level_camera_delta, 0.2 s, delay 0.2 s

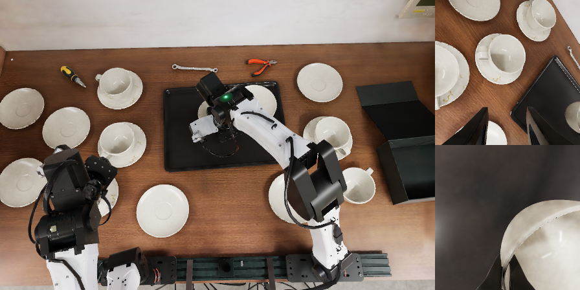R 1 822 363, -9 97 21, -38 -22 90, 5. L -288 680 201, -17 75 64, 60 -43 67, 35. Camera 920, -1 94 35, 100 1 0

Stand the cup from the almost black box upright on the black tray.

R483497506502495504495 L500500500500500500501
